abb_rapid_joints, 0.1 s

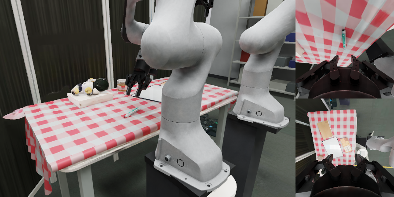R joints -1 -41 0 -134 -1 95 45, 341 -260 456, 5 -1 -100, -100 2 -5, 85. L joints 4 13 -31 -137 34 115 -25, 374 152 107, -17 57 -81, -96 -29 0, 45. Camera -323 641 378, 72 -60 -33, -64 -77 0
T_ROB_R: MoveAbsJ [-1.1,-41.3,0.1,-133.6,-0.7,95.0,45.0], vmax, fine, tool0;
T_ROB_R: g_MoveTo 85.0;
T_ROB_L: MoveAbsJ [3.5,12.5,-31.1,-137.3,34.5,114.9,-24.7], vmax, fine, tool0;
T_ROB_L: g_MoveTo 44.7;

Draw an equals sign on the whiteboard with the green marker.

T_ROB_R: MoveAbsJ [-1.0,-40.9,0.1,-132.6,-0.6,94.1,44.9], vmax, fine, tool0;
T_ROB_L: MoveAbsJ [2.7,15.6,-30.3,-135.5,36.4,113.5,-26.8], vmax, fine, tool0;
T_ROB_L: g_MoveTo 45.0;
